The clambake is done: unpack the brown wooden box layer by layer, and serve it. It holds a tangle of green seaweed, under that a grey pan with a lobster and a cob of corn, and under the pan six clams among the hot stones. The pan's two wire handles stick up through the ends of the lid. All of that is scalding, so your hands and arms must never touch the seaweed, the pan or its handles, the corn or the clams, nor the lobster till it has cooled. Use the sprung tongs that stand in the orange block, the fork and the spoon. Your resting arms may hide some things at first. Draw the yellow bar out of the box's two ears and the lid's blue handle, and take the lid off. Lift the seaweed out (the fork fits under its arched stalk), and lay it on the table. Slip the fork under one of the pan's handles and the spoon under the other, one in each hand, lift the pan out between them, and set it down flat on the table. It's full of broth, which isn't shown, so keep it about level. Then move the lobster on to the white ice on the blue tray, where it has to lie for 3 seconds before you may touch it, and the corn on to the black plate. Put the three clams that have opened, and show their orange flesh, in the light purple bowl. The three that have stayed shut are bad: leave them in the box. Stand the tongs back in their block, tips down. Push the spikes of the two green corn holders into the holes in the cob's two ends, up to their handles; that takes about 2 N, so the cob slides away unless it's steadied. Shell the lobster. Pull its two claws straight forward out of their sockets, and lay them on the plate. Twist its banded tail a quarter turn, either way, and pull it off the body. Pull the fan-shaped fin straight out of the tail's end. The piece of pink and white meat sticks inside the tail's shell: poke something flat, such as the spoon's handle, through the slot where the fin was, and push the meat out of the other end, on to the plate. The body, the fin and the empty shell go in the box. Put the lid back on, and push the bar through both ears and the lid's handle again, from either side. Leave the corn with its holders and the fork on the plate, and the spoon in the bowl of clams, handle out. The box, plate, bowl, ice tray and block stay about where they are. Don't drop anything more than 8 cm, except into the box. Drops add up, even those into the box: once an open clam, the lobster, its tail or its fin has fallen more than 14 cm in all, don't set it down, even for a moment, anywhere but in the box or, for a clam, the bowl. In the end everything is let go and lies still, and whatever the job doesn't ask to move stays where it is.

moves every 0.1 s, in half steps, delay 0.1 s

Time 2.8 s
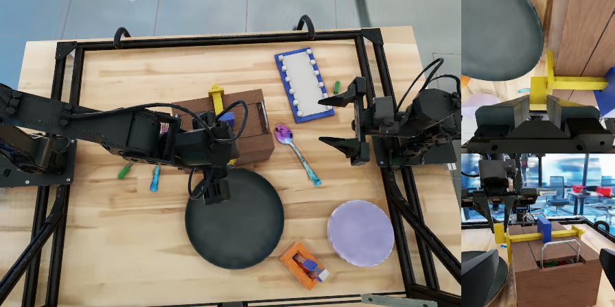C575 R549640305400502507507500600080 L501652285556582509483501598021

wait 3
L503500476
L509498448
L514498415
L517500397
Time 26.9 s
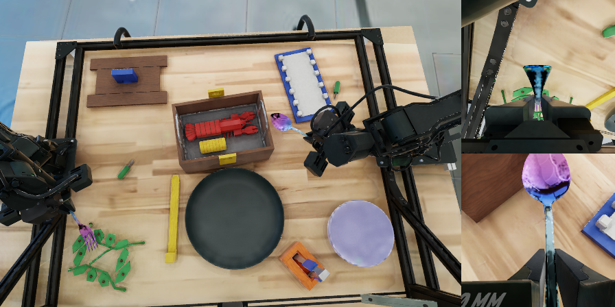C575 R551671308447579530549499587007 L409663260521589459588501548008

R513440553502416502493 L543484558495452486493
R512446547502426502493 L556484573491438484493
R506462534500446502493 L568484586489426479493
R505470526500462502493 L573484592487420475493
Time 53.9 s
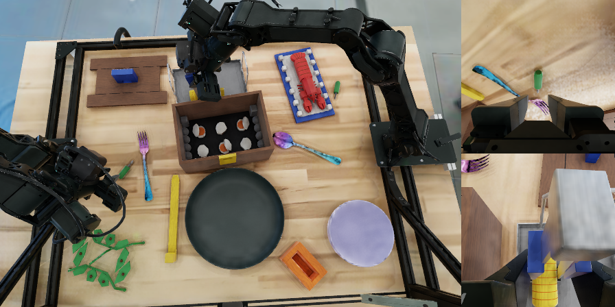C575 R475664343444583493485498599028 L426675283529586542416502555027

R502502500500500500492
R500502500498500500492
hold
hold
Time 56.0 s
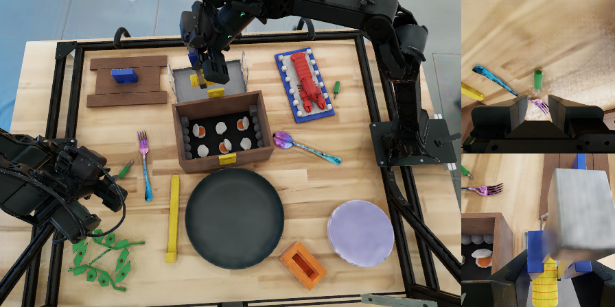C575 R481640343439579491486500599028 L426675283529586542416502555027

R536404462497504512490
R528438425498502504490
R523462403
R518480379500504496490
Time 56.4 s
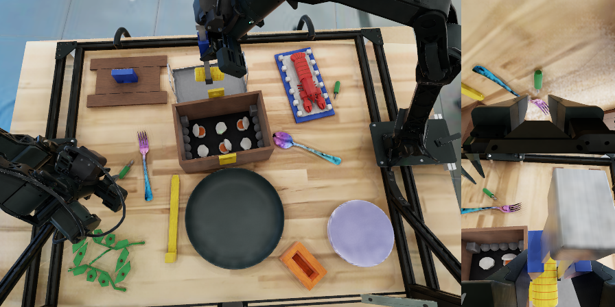C575 R487624333434575491488501599028 L426675283529586542416502555027

R519486369500504496490
R519490363500504496490
R521494365500504496490
R521504365500504494490
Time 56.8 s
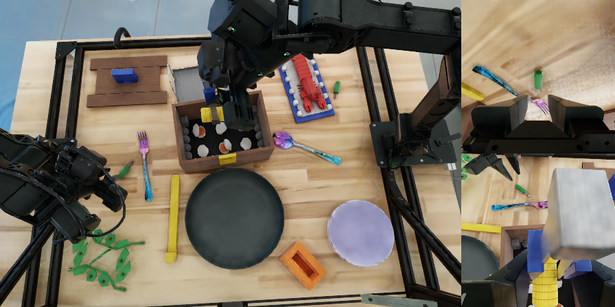C575 R491622303437578493490501599028 L426675283529586541416502555027

R521512367500506494490
R519534375500504494490
R516552381500504496490
R513578397500504496490
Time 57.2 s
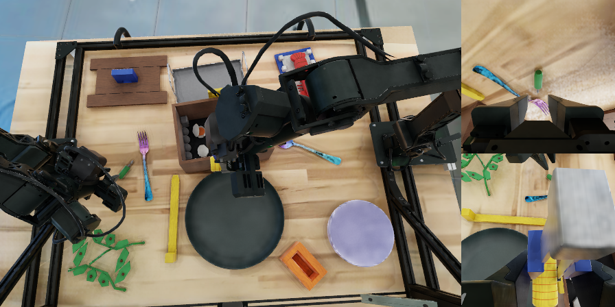C575 R495629277441580496492500600028 L426675283529586541416502555027

R511594410500504494490
R508598426498504494490
R505594436
R502586452500502498490
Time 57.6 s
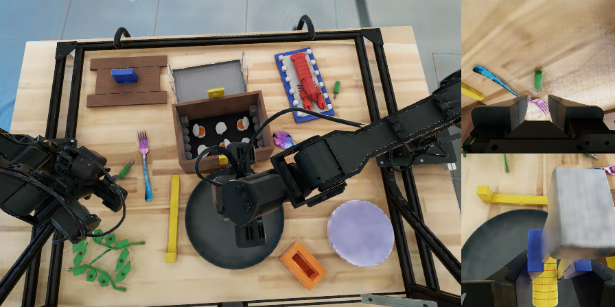C575 R498649261444583497495500600028 L426675283529586541416502555027

R502582464
R501564480
R498546494
R498520500500502502514
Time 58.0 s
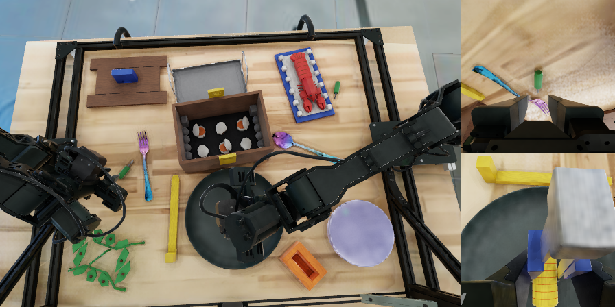C575 R499662256445583498495499600028 L426675283529586541416502555027

R498502502500502502506
hold
hold
hold
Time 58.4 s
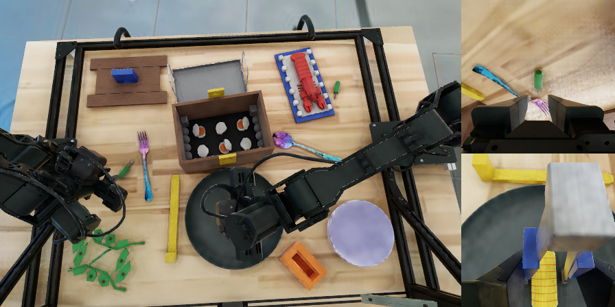C575 R498664257444583498496499600036 L426675283529586541416502555027

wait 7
R500476500
R500450500
R494426508498498502500
R487416515500496504500
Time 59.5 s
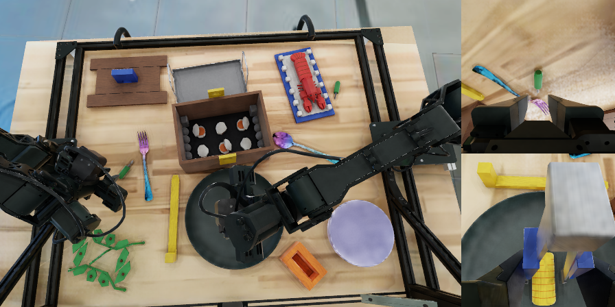C575 R498657257444583498496499600035 L426675283529586542416502555027

R472404533500492506500
R460392546500488508500
R453394564500484508500
R454400574500482508500
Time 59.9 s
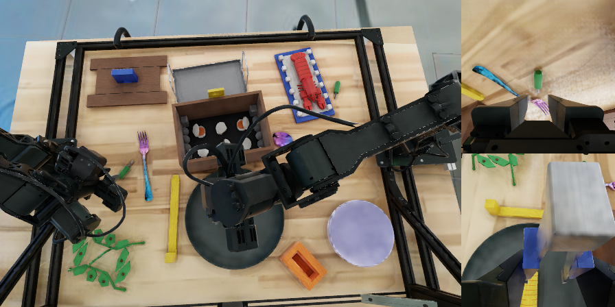C575 R491637264441580494489500599035 L426675283529586542416502555027

R463428598499482510500
R472450617499482510500
R490488624499482510500
R502512620500482508500
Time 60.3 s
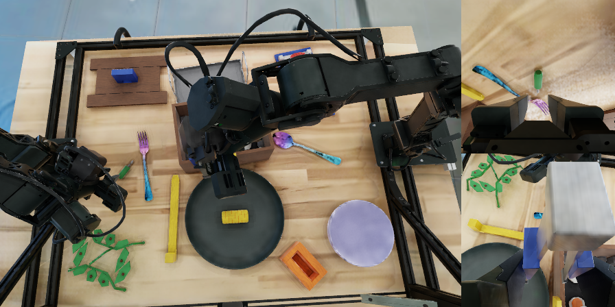C575 R484624287437576484476500597035 L426675283529586542416502555027

R521548591498484508500
R535566564498484508500
R544590534498484508500
R549602521500486506500
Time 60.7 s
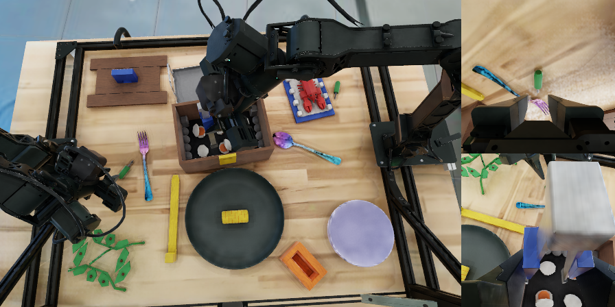C575 R490637302435572475465501594035 L426675283529586542416502555027

R534588510500492504500
R516564505
R504528502
R502508500
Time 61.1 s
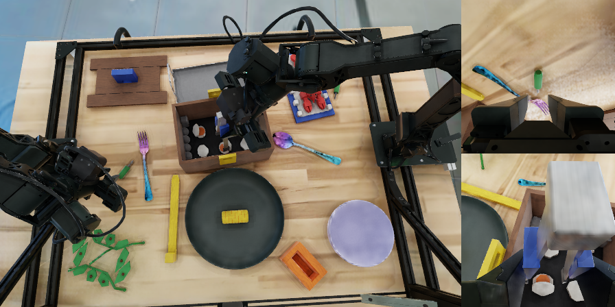C575 R495649303435571473462501592035 L426675283529586542416502555027

hold
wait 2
R500516500
R500532502500502498500
R500548500
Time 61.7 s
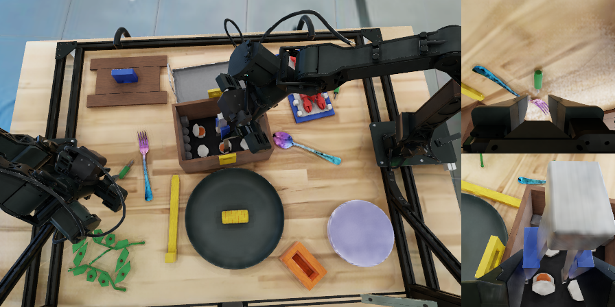C575 R495651303435571473462500592035 L426675283529586542416502555027

R500554500
R500548500
R500540498
R500522500500500500484
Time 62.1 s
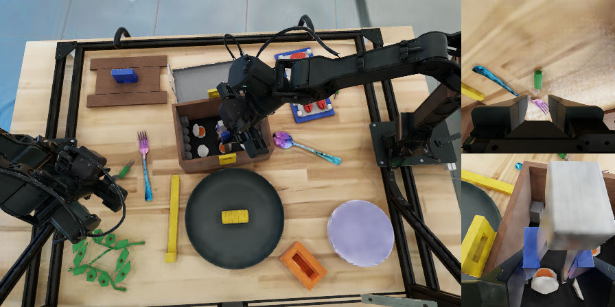C575 R495661303435571473462501593035 L426675283529586542416502555027

R500510500500502500484
R500500500500500500490
R500500500500500500491
R500502500500500500491
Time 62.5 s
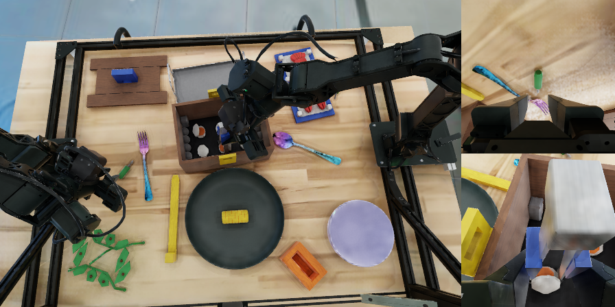C575 R495663303435571473463501593030 L426675283529586542416502555027

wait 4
R500476500
R502454500
R514420507500494500490
R525400511500490500490
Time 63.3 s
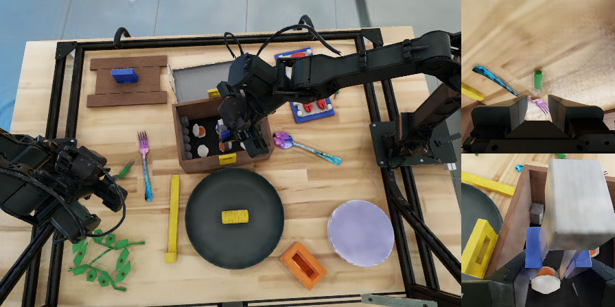C575 R496657303435571473462501593030 L426675283529586542416502555027

R539390518500484500490
R549392521500478500490
R568410502502474500490
R583428482502472500490
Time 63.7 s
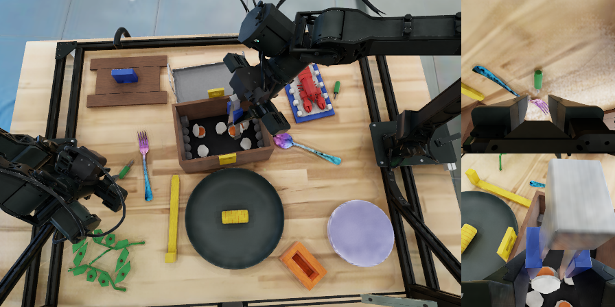C575 R506633306440571464449501586030 L426675283529586542416502555027

R600454455500470500490
R611466440500470500490
R614482428500470500490
R612490424500472500490
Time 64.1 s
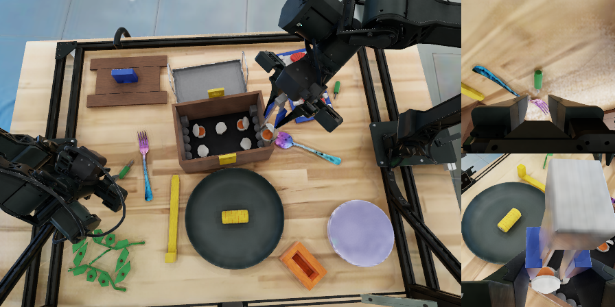C575 R524626297447571454435501576030 L426675283529586542416502555027

R612502420500474500490
R610508418500472500490
R605518415500472500490
R601526413500472500490
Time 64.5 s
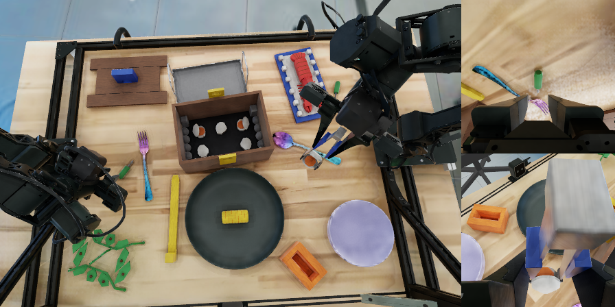C575 R546626281457571444421501561030 L426675283529586542416502555027

R595540411500472500490
R587550410500472500490
R573564412500474500490
R563574413500476500490
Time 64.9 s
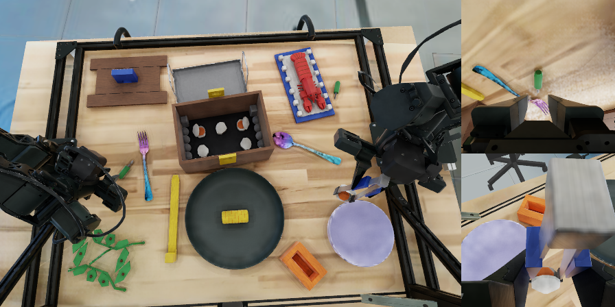C575 R565635263469571437410501544030 L426675283529586542416502555027

R550578421500478500490
R544578428500480500490
R533574446500484500490
R524572459500488500490
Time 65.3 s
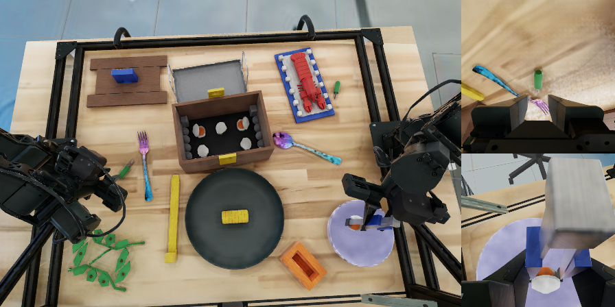C575 R575650248479571433405500531030 L426675283529586542416502555027

R511558481500494500490
R502546492
R498524500500500500514
R500508500500500498505
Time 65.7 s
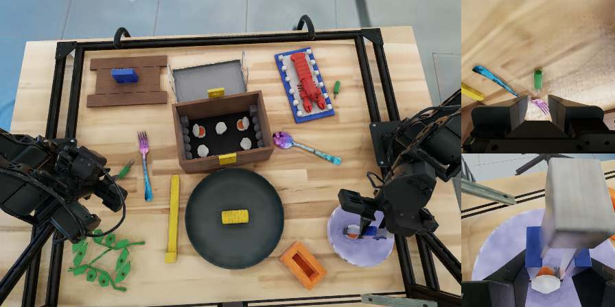C575 R577661245481571432404500527031 L426675283529586542416502555027

hold
R500500500500500500495
hold
hold
